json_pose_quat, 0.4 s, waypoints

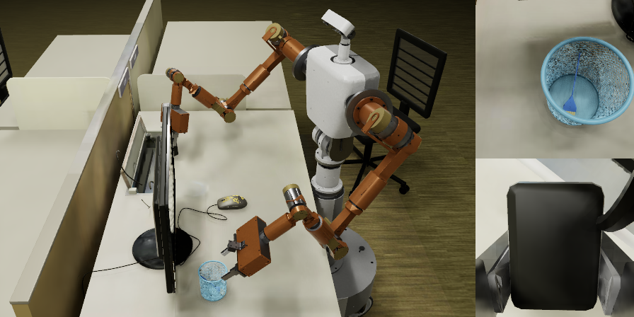R 555 -315 96, 20 16 -97, 29 -95 -10, 30. L 593 503 165, 68 -24 -69, -31 -95 4, 84. Camera 914 1469 1237, -29 -77 -56, -94 35 0
{"right": {"position": [0.555, -0.315, 0.096], "rotation": [0.065, -0.981, -0.141, -0.113], "gripper": 0.030}, "left": {"position": [0.593, 0.503, 0.165], "rotation": [0.077, 0.910, -0.136, 0.384], "gripper": 0.084}}

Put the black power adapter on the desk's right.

{"right": {"position": [0.455, -0.340, 0.097], "rotation": [0.084, -0.908, -0.392, -0.119], "gripper": 0.019}, "left": {"position": [0.594, 0.505, 0.166], "rotation": [0.079, 0.912, -0.136, 0.378], "gripper": 0.083}}
